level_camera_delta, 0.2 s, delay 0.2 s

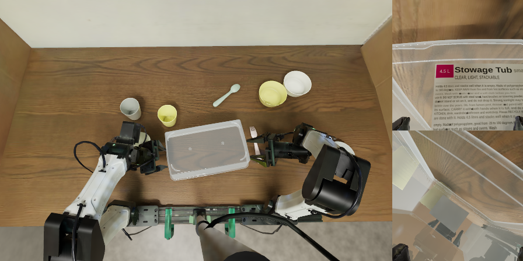R 205 818 202, -86 48 16, 18 58 -80, 63. L -118 820 166, 54 84 9, -15 -1 99, 62. Camera 910, 0 95 32, 100 0 0

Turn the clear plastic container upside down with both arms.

R484516492488501507501 L528503505493501489499
